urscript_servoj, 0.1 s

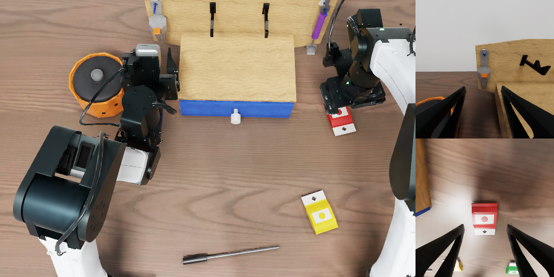R joints 2 124 93 -58 0 -12, 411 -241 47, 1 0 -100, 23 -97 1, 70. L joints -17 113 39 68 -15 -2, 476 159 153, 99 -2 -10, -2 -100 1, 61. Camera 11 34 915, 35 2 -94, 1 -100 -2
servoj([0.0392, 2.1630, 1.6153, -1.0114, 0.0017, -0.2161]) # right
rq_move(59) # right
servoj([-0.3017, 1.9770, 0.6788, 1.1893, -0.2578, -0.0354]) # left
rq_move(85) # left

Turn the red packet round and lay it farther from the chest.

servoj([0.0378, 2.1756, 1.6142, -1.0091, -0.0010, -0.2216]) # right
rq_move(58) # right
rq_move(82) # left
